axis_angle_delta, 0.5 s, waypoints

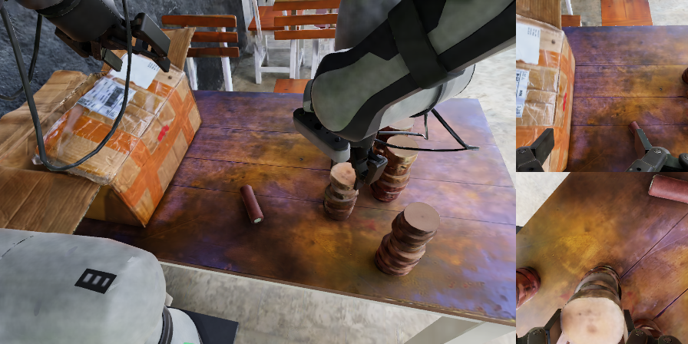R 364 -18 141, -1 -1 -100, 70 71 -2, 64. L 350 339 385, 47 -1 -88, 0 -100 2, 88. Camera -38 25 617, 61 23 -76, 22 -97 -11

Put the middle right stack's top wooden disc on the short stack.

right position: -0.2 0.2 -0.8; rotation: 0.27 -0.72 -0.64 0.6; gripper: 8.3
